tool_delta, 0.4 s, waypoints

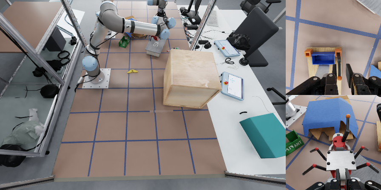R 133 791 1197, -38 70 61, 88 6 48, 11. L 206 863 1430, -2 100 4, -97 -1 -23, 20. Camera 993, 2 87 49, 100 -2 0

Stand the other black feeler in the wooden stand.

R500500500500500500489 L519512478494502496499
